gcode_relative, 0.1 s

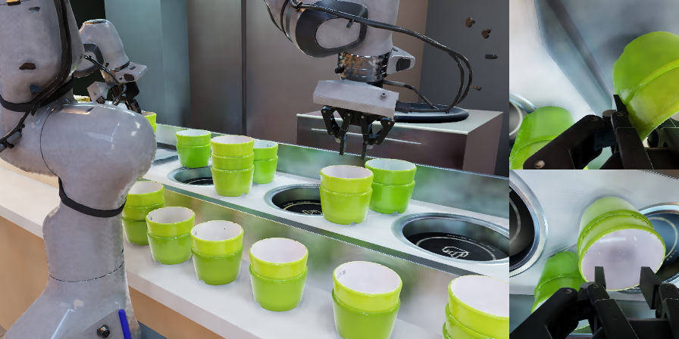R 464 -565 157, 33 20 -92, -23 96 12, 40. L 525 190 112, 38 0 -92, 44 88 19, 17. Camera -308 -920 345, 76 60 -27, 62 -79 0

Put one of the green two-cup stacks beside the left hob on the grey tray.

T1 G91 G1 X2.8 Y-3.6 Z-2.5 A0.0 B0.1 C0.3 S40.2
T2 G91 G1 X6.7 Y3.7 Z-0.8 A0.0 B0.0 C0.0 S0.3
